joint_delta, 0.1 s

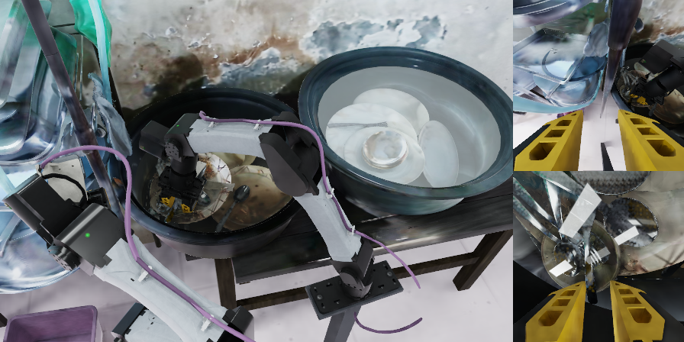R joints 44 123 103 -61 -8 80, 303 105 83, 1 21 -98, -56 -81 -18, 27. L joints 40 39 65 -66 33 24, 189 274 312, 84 1 -55, 2 -100 2, 39. Camera -362 129 945, 62 -21 -76, -32 -95 0

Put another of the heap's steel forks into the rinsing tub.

R507521483561526509501 L500500500500500500501
